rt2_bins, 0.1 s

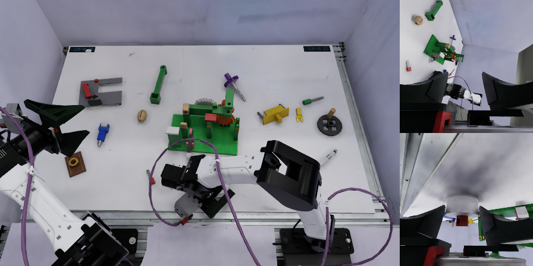R 170 -33 20, 17 -18 -97, 71 70 0, 83. L 229 310 326, 84 -45 -28, 24 -15 96, 83. Camera -155 3 955, 48 2 -88, 0 -100 -2

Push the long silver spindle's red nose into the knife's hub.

0 127 129 135 127 129 129 0 128 128 128 128 128 128 0
